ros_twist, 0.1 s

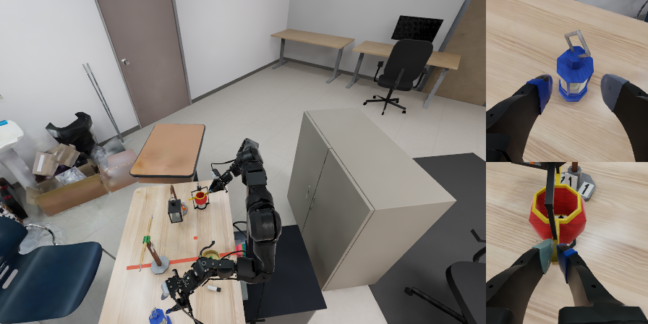R 202 -343 103, 82 30 -49, 34 -94 0, 6. L 370 253 177, 78 35 -52, 41 -91 0, 46. Camera 123 560 1116, -10 -74 -66, -99 13 0

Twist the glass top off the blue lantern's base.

right_twist: {linear: {x: -0.003, y: 0.000, z: -0.067}, angular: {x: 0.00, y: 0.00, z: -0.04}}
right_gripper: {position: 0.000}
left_twist: {linear: {x: 0.002, y: 0.000, z: 0.004}, angular: {x: 0.04, y: -0.01, z: -0.01}}
left_gripper: {position: 0.045}
